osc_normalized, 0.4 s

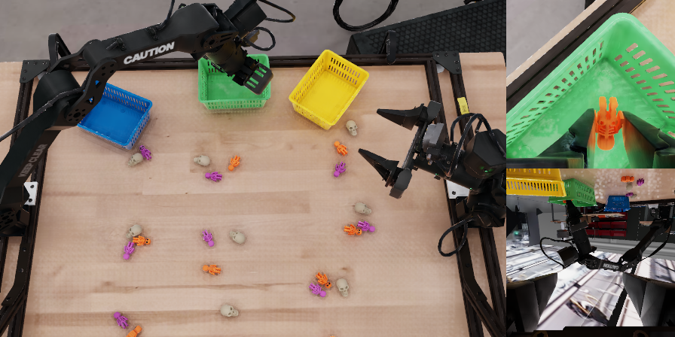R 105 -239 189, 46 89 -5, -89 46 0, 80. L 315 -5 55, 19 -29 -94, -66 -74 9, 13. Camera -271 -28 1006, 36 0 -93, -2 -100 -1

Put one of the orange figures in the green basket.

[-0.021, 0.021, 0.036, -0.055, 0.071, 0.020, -1.00, -0.004, 0.000, 0.000, 0.003, 0.003, 0.002, 1.00]
